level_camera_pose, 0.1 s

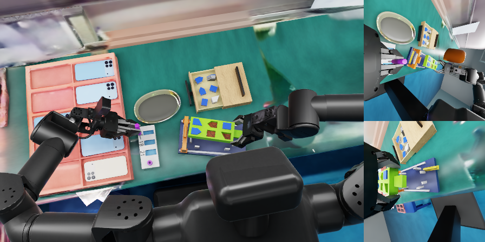R 195 1027 224, -52 85 -4, -16 -15 -98, 76. L -165 996 234, 87 50 -4, 11 -27 -96, 15. Camera 1175, 0 97 26, 100 0 0
R549757306448585496484485402076 L459749308587550496511473404015

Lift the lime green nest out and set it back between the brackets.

R541745312441580490470467411063 L455747317587547514534463414000
